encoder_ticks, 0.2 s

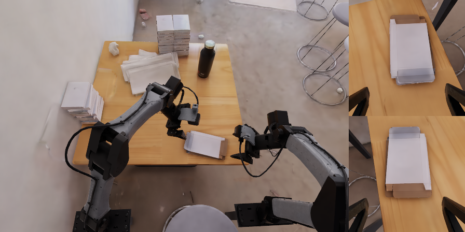R joints -6 81 46 -46 -43 -76, 254 -223 88, 19 67 -72, 96 -28 -1, 97. L joints -34 127 111 -64 34 71, 335 -27 107, -19 -55 -81, -95 31 2, 97. Camera -5 48 818, 49 -3 -87, -4 -100 1
1976,2969,2567,1524,1559,1182,97,1667,3491,3309,1317,2436,2854,97

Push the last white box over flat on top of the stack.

done
